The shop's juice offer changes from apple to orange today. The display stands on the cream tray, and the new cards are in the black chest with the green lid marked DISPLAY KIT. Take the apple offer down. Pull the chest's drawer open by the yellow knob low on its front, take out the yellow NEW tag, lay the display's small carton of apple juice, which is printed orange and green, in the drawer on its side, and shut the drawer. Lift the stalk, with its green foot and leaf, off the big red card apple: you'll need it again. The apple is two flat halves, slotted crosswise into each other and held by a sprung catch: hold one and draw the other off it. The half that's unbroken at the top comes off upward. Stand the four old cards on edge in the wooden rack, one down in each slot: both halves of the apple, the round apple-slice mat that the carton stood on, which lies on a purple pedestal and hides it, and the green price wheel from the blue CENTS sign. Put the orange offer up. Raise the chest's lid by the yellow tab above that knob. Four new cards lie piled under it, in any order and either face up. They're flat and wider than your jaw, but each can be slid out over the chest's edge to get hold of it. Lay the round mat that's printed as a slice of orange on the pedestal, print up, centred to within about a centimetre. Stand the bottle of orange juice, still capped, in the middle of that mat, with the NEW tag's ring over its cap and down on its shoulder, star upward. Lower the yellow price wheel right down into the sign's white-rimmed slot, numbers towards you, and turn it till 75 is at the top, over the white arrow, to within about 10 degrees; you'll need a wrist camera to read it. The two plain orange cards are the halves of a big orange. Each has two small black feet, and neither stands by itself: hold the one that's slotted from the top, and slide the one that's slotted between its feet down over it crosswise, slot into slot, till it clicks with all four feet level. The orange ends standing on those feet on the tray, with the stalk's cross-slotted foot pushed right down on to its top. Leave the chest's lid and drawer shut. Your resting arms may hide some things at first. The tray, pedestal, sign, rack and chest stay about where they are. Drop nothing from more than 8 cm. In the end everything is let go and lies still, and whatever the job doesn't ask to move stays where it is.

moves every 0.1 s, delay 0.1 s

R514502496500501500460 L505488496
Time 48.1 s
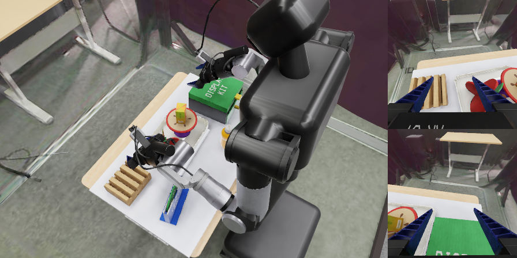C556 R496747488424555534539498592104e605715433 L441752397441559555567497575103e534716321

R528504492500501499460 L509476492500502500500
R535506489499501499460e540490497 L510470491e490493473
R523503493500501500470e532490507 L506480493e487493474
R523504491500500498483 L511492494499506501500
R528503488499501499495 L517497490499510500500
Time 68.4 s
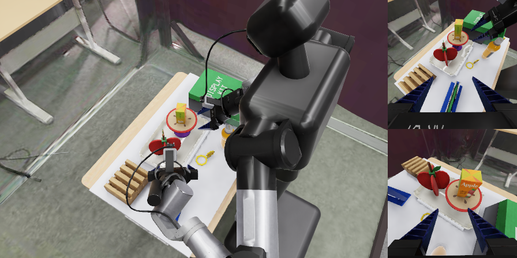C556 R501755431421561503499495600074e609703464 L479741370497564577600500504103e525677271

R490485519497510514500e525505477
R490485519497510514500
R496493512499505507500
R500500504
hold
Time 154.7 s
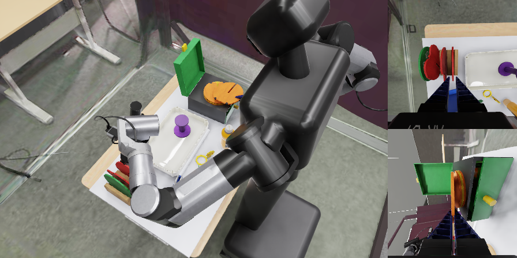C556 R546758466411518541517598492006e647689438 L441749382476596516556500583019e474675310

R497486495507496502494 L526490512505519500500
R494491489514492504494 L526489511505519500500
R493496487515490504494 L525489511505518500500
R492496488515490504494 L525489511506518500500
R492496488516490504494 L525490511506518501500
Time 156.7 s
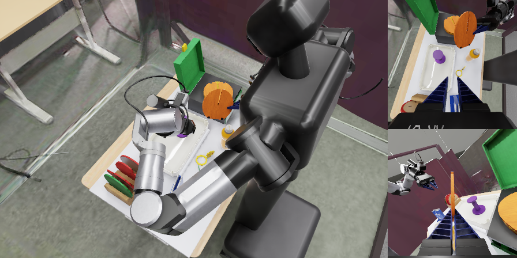C556 R533746441406484470466553578006e632696456 L493726405530580552591493459025e475671305

R493494487516490505494 L524489511505518500500
R492494487515490504494 L525489511505518500500
R492494488514491504494 L523490511505516500500e497511519
R494495490512492504494 L519492509504514500500e498510518
R495496491509494503494 L515492507503511500500
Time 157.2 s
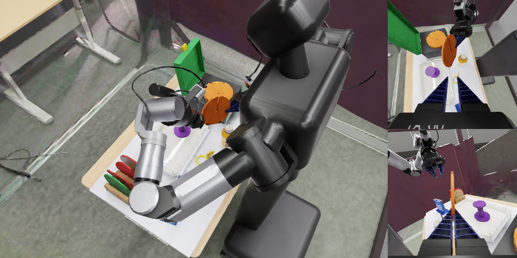C556 R530743434414489450449528581006e630694463 L505720410545576547573499431025e473674313

R497497495505497502494 L508496504502506500500
R496497494507495502494 L503499502
R496497492510493503494
R495495492509494503494
R497497495505497502494
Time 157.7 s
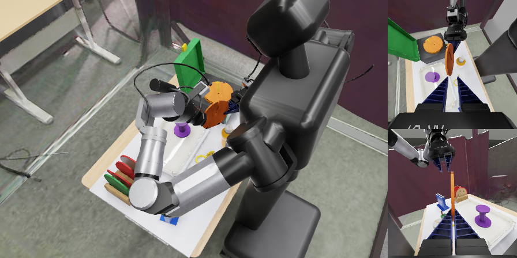C556 R528742430420495440440513579006e628692467 L508719411549575545567501426025e472676317

R497497495504497502494
R497497494506496502494
R496496494507495502494
R496497494507495502494
R496497495505497502494
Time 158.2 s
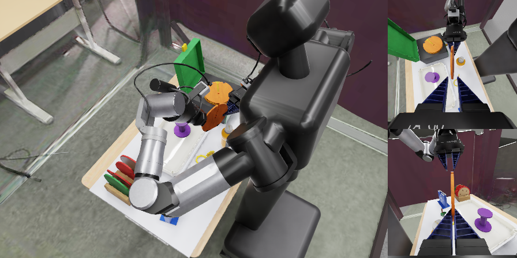C556 R527742428425499434434503575006e627690470 L508719411549575545567501426025e472676317

R498498497503499501494
hold
hold
hold
hold
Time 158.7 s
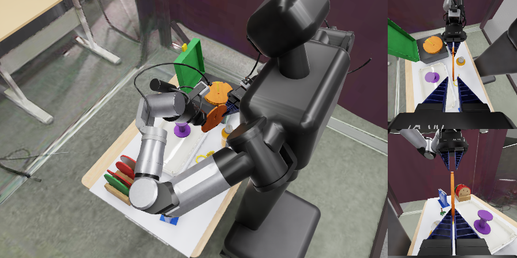C556 R526741427426500433433500574006e626690471 L508719411549575545567500426025e472676317

L505508503
L509514506500500499500
L510515506500501498500
L506511505
L505509504
L505507504
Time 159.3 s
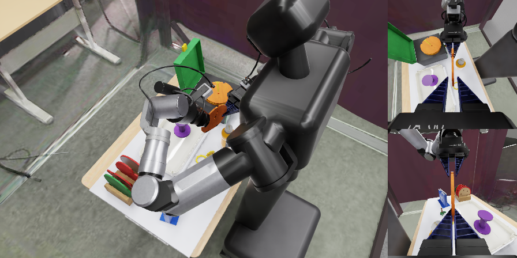C556 R526741427426500433433500574006e626690471 L512724414550574545567500425025e474680319

L504506503
L503506503
L503506503
L504506503
L503505502
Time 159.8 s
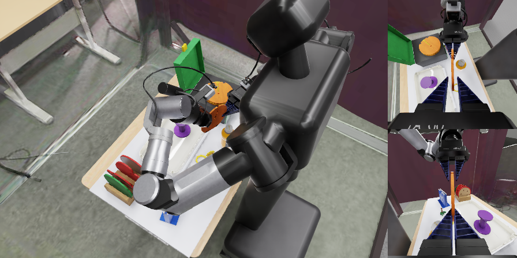C556 R526741427426500433433500574006e626690471 L514727416550574545567500425025e474682321

L501503501500500499474
L500501500500500499475
L500501500500500500488
L500500500500500500495
L500500500500500500495
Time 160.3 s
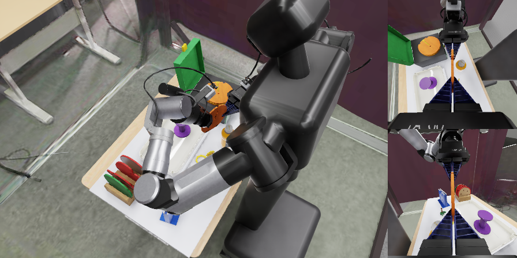C556 R526741427426500433433500574006e626690471 L514728416551574545567499425006e475682321

L500500500500500500495
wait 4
R500500500500500500520
R500500500500500500520
R500500500500500500514
hold
hold
hold
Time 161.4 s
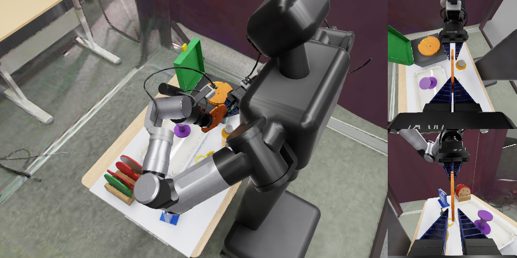C556 R526741427426500433433500574025e627689471 L514728416551574544567499425006e475682321

hold
R511500511
R522500521
R524503525
R512505523500507494540
R501507524501513488540
R498506521501513487540 L489507496502492499495
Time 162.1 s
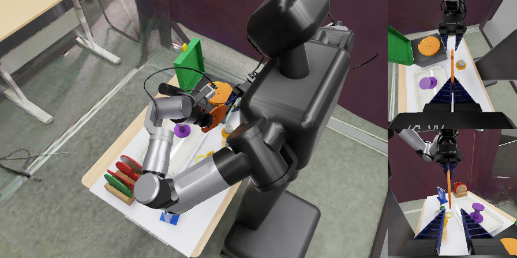C556 R533742437421505438438503579049e631684472 L514728416551574544567499425006e475682320

R496504519501513488540 L478514492503485499495
R496505519502514487532 L475519488503483499495
R496504518501513487515 L476517489504483499495
R496504518501513488500 L476517488503482498495
R496504519502514488500 L475517489503482498495
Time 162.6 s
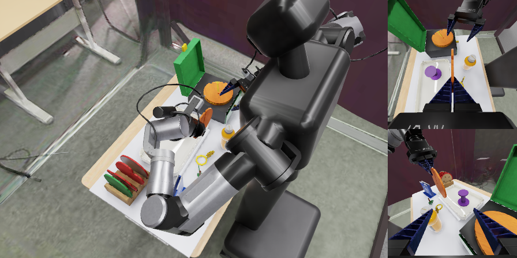C556 R531746449412527460462513592102e638674473 L502735412537569561584502446006e481684306

R496504518501513487500 L475517489504483499495
R496504518501513487500 L475517488504483499495
R496504518501513488500 L475518488503482498495
R496504518501513488500 L475518488503482498495
R495504519502513488500 L475518488503482499495
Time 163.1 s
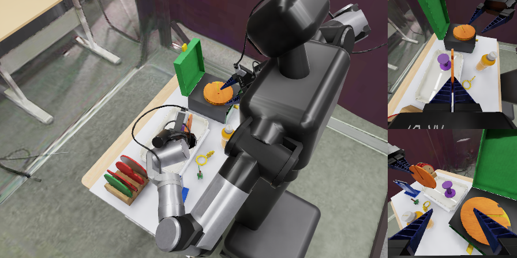C556 R530749460415551486493516598102e639667475 L487744407514563576598503480006e493686292

R494503518502513488500 L475518489504482499495
R494504518501513488500 L475517489504483498495
R495504518501513488500 L474518489503483498495
R495504518502513488500 L475517489503483499495e529518498
R495503514501511490500 L479515490503485499495e528518500
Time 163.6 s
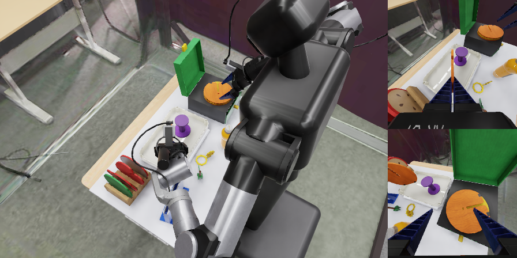C556 R528752470427568506519512597102e634668479 L475752402492558581600501508006e503690288

R495501509500508493500 L484511493503489499495
R496502511501508493500 L492505497501495499495
R496503512501509492500 L498502499
R496502511501508493500
R497501506500504496500
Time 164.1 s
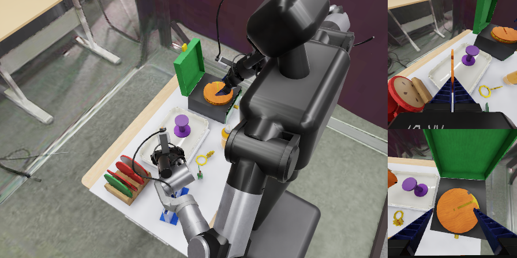C556 R527754477442579519538505592102e625674482 L470756400483556581598500521006e511695288

R498502505500504497500
R499503507501505496500
R499503506500505496500
R499502506500504496500
R499502507500504495500
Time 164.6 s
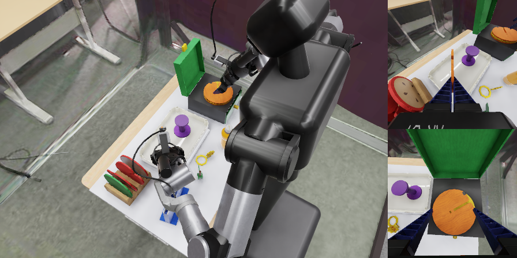C556 R526755480449583524545502589102e620678483 L470756400483556581598500521006e511695288

R498502507500505495500
R498501504501503498500
hold
R501502499
R501502499
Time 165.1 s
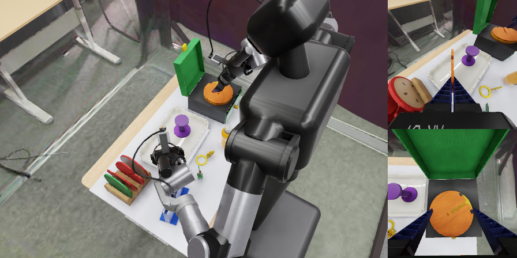C556 R525755482453584526548500588102e615680484 L470756400483556581598500521006e511695288

hold
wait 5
R488505506498500497477
R475510511497500494477
R478505511499500497488
R479506509498500497500
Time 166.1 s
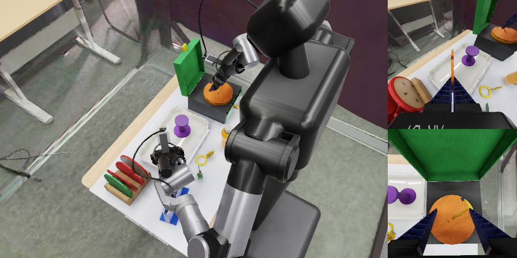C556 R519758485458587524549500587080e608683484 L470756400483556581598500521006e511695288

R474511510497500495500
R479505510499500497500
R494509504
R501516500
R505512497
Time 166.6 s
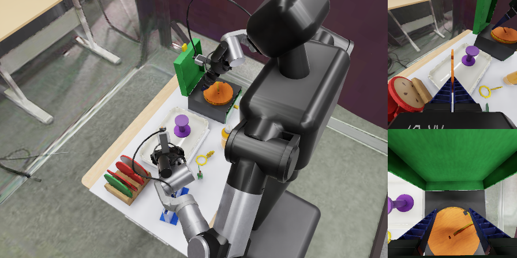C556 R513764488462590521548500588080e600686484 L470756400483556581598500521006e511695288

R508504496
R511499493
R515499491
R518500490
R518500490
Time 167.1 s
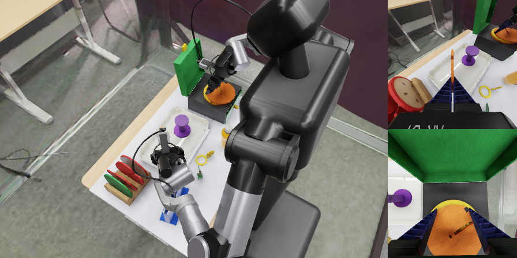C556 R518765485462590521548500588080e604686483 L470756400483556581598500521006e511695288

R518500490
R517499490
R510499494
R500485499
R495471503
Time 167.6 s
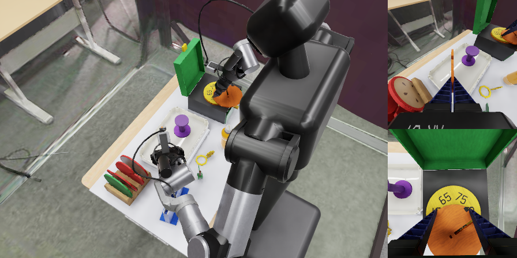C556 R526763480463591521549500587080e610685483 L470756400483556581598500521006e511695288

R493478503
R496492502e500501499
hold
hold
hold
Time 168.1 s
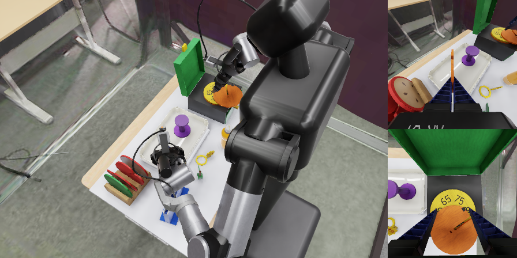C556 R524758481462590521548500588080e610683484 L470756400483556581598500521006e511695288

hold
R505500499507496500460
R510501498514493500460
R514502493515491499463
R514500493515490499482
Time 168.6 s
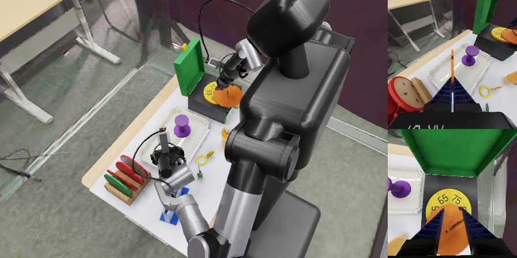C556 R527758482460586531543487590040e612685482 L470756400483556581598500521006e511695288

R515499493515490500493
R516500492515490500500
R517500492515491499500
R518500491516491498500
R519500490516491498500
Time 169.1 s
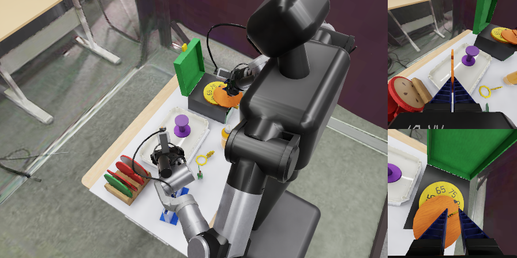C556 R535756480453572551525456586028e618688477 L470756400483556581598500521006e511695288

R520501489515491498500
R521500489515491498500
R522501490515491498500
R523502488515491497500
R523501488516491497500e519504482
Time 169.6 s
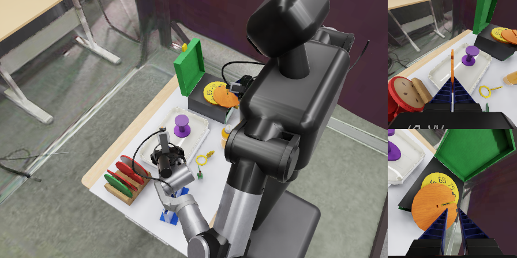C556 R544754476445556562511431572028e624691471 L470756400483556581598500521006e511695288

R523502487516490498500e519503482
R524503487515490497500
R522504486515490497500
R520504485516490498500
R517508485516490498500
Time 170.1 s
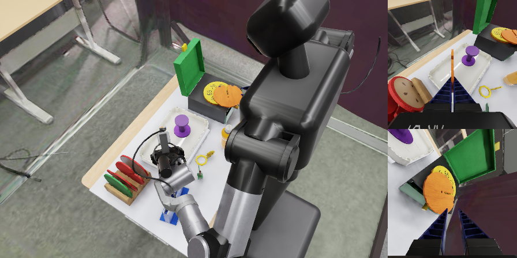C556 R554754469434538565498413549028e631693463 L470756400483556581598500521006e511695288

R514511486516490497500e508508480
R508513488515491497500e506510479
R505514491513493498500
R501511493510494499500
R500510495508495499500
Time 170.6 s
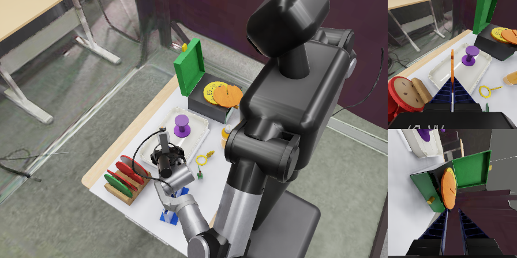C556 R558759463427525563490404527028e632697455 L470756400483556581598500521006e511695288

R498507497507496499500
R497506498506496499500
R497505497505496499500e501503491
R497506497505497500500e502504490
R499507498505498499500
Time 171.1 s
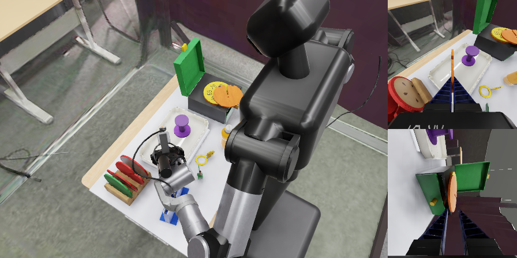C556 R557762461422519560487402514028e631700451 L470756400483556581598500521006e511695288

R499504499503498499500
hold
hold
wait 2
R489502508
R481504514
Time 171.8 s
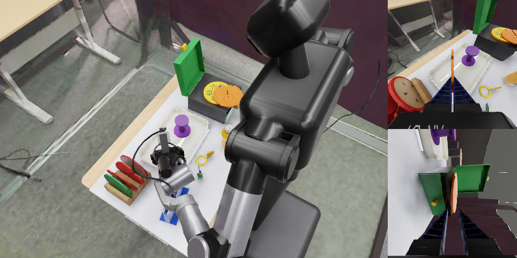C556 R556764461421519559485402512028e630701450 L470756400483556581598500521006e511695288

R484501513
R488502509
R488503509
R487502510
R493490505500500500472
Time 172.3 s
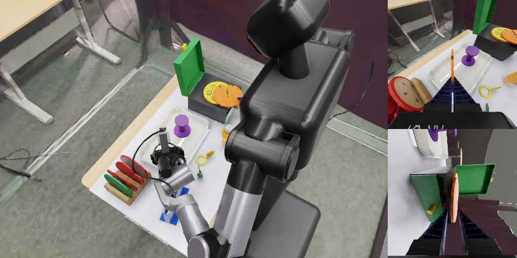C556 R548765467421518559486402511028e627702453 L470756400483556581598500521006e511695288

R498479502500500500472
R500485500500501501486
R501497499499501500494
R501500500500500500494
R501500500500500500494
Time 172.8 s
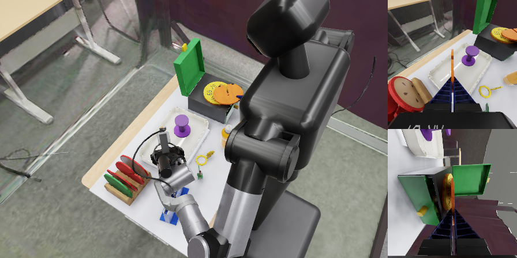C556 R547760468421518559486402511006e628700456 L470756400483556581598500521006e511695288

hold
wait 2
R500493500 L500512501
R500485500 L499525503499500500495
R487483500494500500494 L499524501
R474484498489499500494 L499516500
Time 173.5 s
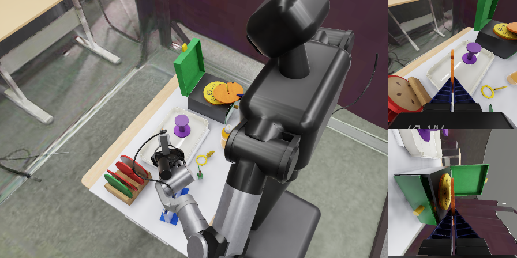C556 R547757468421519559485402513006e629698457 L469762401483557580598500521006e510697290

R469482498488499502494 L500512500
R469484497487499502494 L500507500
R466484495486498501494
R473486496489498501494
R473486494489498501494
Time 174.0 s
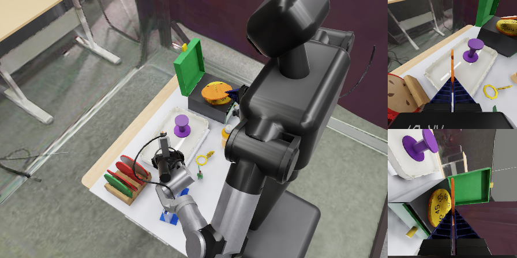C556 R531750466420533550485408536006e626695465 L469766401483557580598500521006e510697292

R469488492486498500494
R473486494489499502494
R475487492490499502494
R471489488486498500494
R474487490489498501494
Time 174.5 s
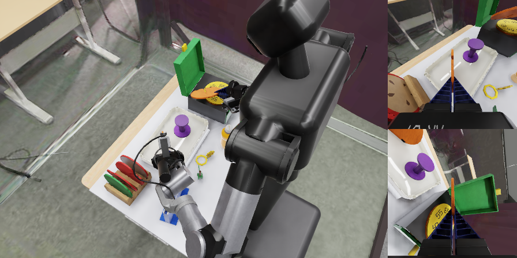C556 R518746461419545539482419556006e621695469 L469766401483557580598500521006e509697292

R475486490490499502494
R472489485487499501494
R474486488489499502494
R475487487489499501494
R473488482487500500494e479511496
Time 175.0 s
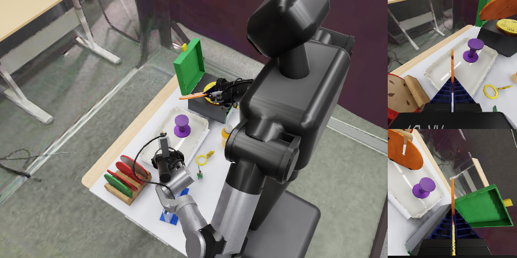C556 R507742455419551528482431570006e612696472 L469766401483557580598500521006e509697291

R474486484490500501494e481511494
R477487483490501501494
R476486479488501500494
R477486480488500500494
R478485480489500500494
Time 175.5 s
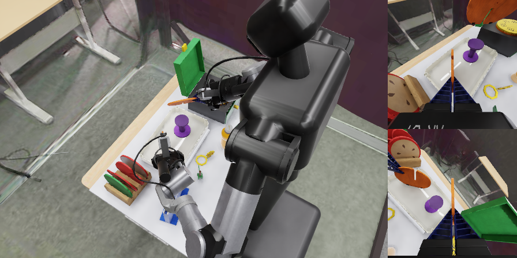C556 R495737445419557517481448584006e601702469 L469766401483557580598500521006e509697291

R479485476488501499494
R481486477489501500494
R482486477489500499494
R482487474487500498494
R482486477489500499494
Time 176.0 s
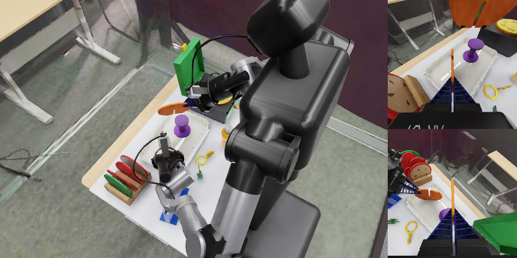C556 R486731432421561504480469593006e587705465 L469766401483557580598500521006e509697291

R485489476489500497494
R484489472487500496494e474505481
R485489476489500498494e479504483
R488495481491501498494
R490499482492500497494
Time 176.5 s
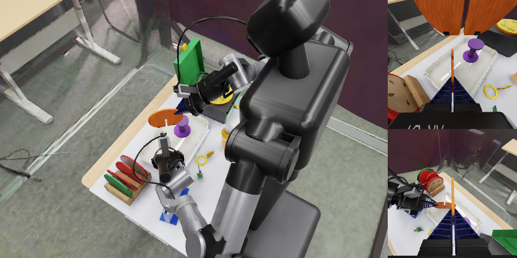C556 R478726418424565490479490597006e575707458 L469766401483557580598500521006e509697291

R492499484493500497494
R493499488495501498494
R495499491496500499494e491495503
R497503496e496494508
R498506500
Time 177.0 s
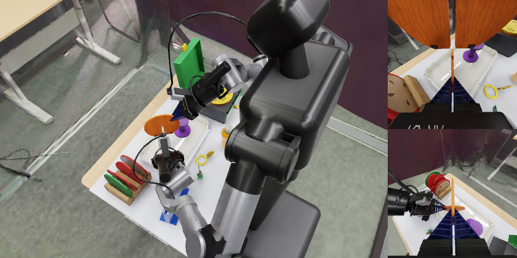C556 R475726411427566484479501598006e570706455 L469766401483557580598500521006e509697291

R500508500
R500507500
R500507500
R500507500e500497506
R500505501e499496507
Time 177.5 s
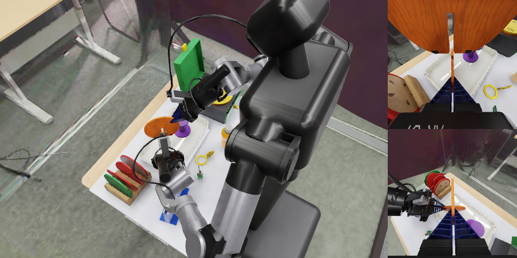C556 R475729411427566483479501598006e571706457 L469766401483557580598500521006e509697291

hold
hold
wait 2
R500505498 L501501500502500501495
R501509497 L501502499504500501495
R502515498 L501503498
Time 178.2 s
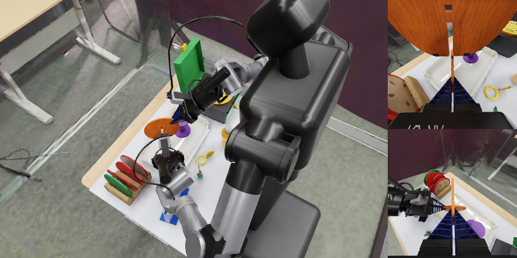C556 R475731411427566484478500598006e572706458 L469766401482555582598500521006e509697291

R501518499 L500502498
R501525500
R501528501
R502530500
R502529500
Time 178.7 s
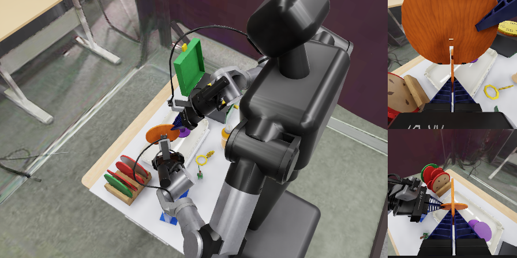C556 R475744411426566484479501598006e577708457 L469767400482554582598500521006e508696291

R502524500
R502521500
R503520500
R503519499
R503521499
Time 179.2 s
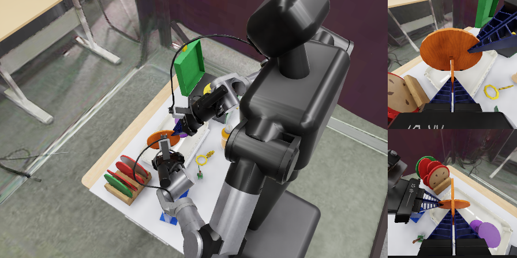C556 R475753411426566484479500598006e580709455 L469766400482554582598500521006e508696291

R502522499
R501513500
R501511499
R500512499
R501514499
